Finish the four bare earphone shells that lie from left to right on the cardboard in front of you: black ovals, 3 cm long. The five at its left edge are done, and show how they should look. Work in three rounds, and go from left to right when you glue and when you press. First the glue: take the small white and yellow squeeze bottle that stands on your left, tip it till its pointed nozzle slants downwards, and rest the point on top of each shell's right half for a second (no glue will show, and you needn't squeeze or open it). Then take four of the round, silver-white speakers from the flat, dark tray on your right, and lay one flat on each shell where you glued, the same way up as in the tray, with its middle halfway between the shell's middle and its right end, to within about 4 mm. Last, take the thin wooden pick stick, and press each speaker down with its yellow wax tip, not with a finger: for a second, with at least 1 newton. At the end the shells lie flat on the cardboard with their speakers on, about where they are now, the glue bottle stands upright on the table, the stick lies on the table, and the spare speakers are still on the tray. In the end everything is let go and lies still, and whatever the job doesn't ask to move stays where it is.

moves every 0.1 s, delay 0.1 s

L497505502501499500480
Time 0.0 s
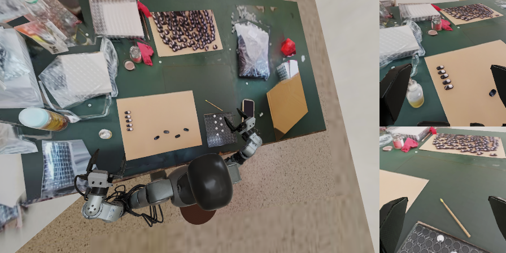C572 R611674289448527581585504553082e614684222 L480656245520526595598496480078e489676189

L494510503501498500480
L492514504502498501488
L491514505502498502500
L491514505502498502500e513506491
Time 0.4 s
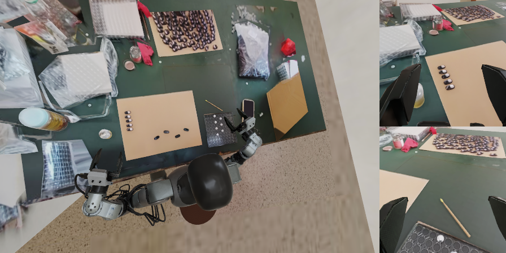C572 R611674289448527581585504553082e614684222 L477661246518523596598496483062e492679188

L491513505501498502500e512504490
L497508504
L497507505503500501500
L496510504502499501500
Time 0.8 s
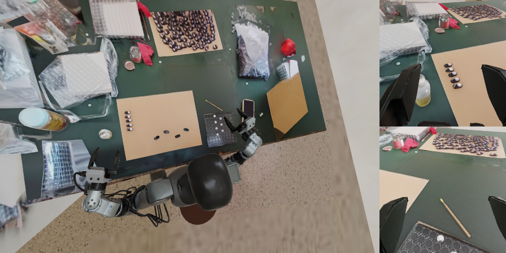C572 R611674289448527581585504553082e614684222 L475664247516522596599496484062e496680187

L493513504502498501500
L491514505501497502500
L491514505502497502500
L492514505502498502500e509504498
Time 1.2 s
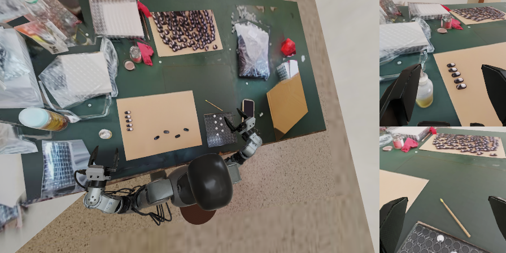C572 R611674289448527581585504553082e614684222 L473670249513520597599496487062e499683187

L494509503e506501496
L495509503501499502500
L495509504502499501500
L494512505502498501500
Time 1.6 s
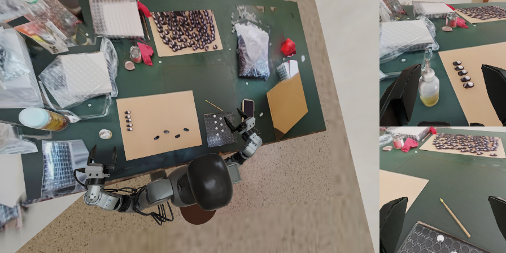C572 R611674289448527581585504553082e614684222 L471673250512518598599496489062e501684187

L492513505502497502500
L493512504502498502500
L493511504501498502500
L495509503
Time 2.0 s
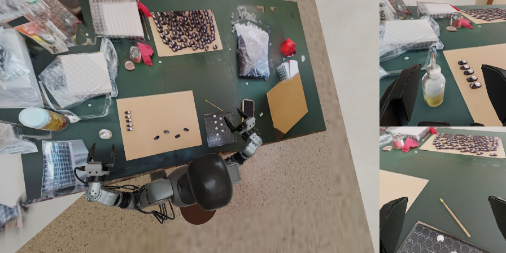C572 R611674289448527581585504553082e614684222 L468678252509516598600497492062e503686189

L496509503501499502500
L496507503
L496507503502499502500
L496505502
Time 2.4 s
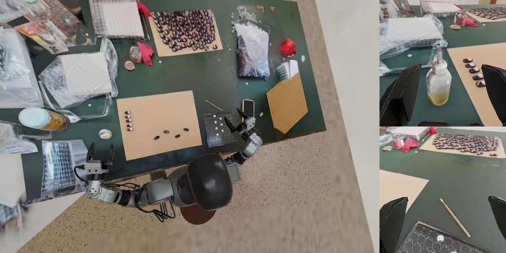C572 R611674289448527581585504553082e614684222 L466681253507515599600497494062e504687190

L497505502
L498504502501499501500
L499503502
L499502502
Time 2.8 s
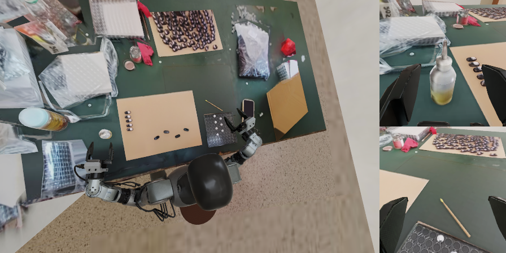C572 R611674289448527581585504553082e614684222 L465683253506514599600497495062e504688191

L498502502
L498502502
L498502502501500502500
L499501502
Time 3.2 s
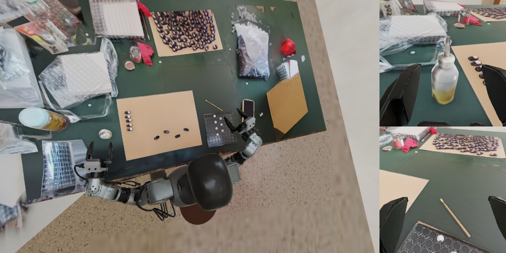C572 R611674289448527581585504553082e614684222 L464685254505514599600497495062e504688192

L499501502
L499501502501499502500
L499502502
L499501502e500499498
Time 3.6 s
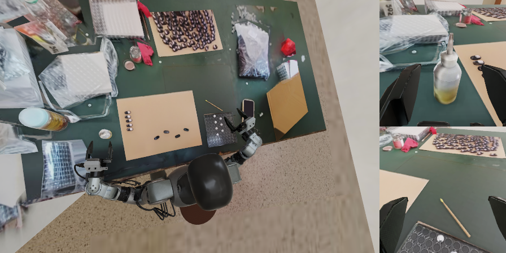C572 R611674289448527581585504553082e614684222 L464687254504514599600497496062e505688192

L498501502e499499498
L499501502
L500497502
L500496501
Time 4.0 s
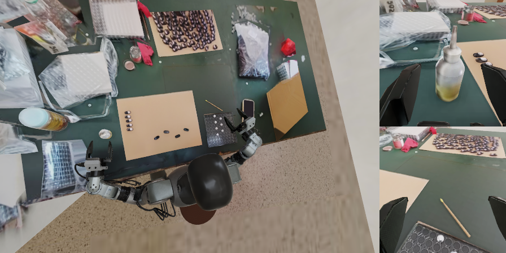C572 R611674289448527581585504553082e614684222 L463688254503514599600497497062e505688192

L501495501
L501495501
L501495501
L501495501
L501495501
L501495501
L501495501
L501495501
L501495501
L501495501
L501495501
L501496501
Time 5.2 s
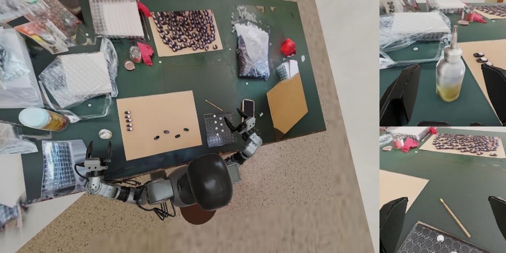C572 R611674289448527581585504553082e614684222 L463688254504514599600498497062e505688192

L500497501
L500498501
L500498500
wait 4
L500500504503500500500
L501501507505500500500
L501503509505499500500
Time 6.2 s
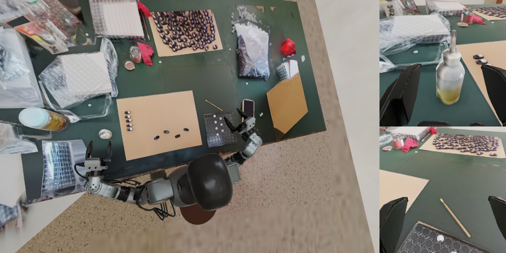C572 R611674289448527581585504553082e614684222 L463686256504510599600500496062e505689193

L502506508504500499500
L501507507503500499500
L501507507503500499500
L502507506
